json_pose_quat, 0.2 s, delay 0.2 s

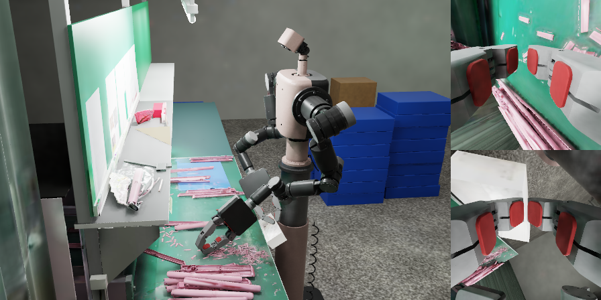R 108 88 16, -33 69 -65, -87 4 48, 9. L 471 292 31, 79 25 -57, -56 -9 -82, 22. Camera 533 1834 1027, -10 -93 -34, -99 11 0
{"right": {"position": [0.108, 0.088, 0.016], "rotation": [0.090, -0.560, 0.715, 0.409], "gripper": 0.009}, "left": {"position": [0.471, 0.292, 0.031], "rotation": [0.387, -0.690, 0.554, -0.260], "gripper": 0.022}}

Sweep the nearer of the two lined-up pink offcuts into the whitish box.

{"right": {"position": [0.107, 0.088, 0.016]}, "left": {"position": [0.470, 0.290, 0.023], "rotation": [0.390, -0.689, 0.552, -0.262], "gripper": 0.023}}
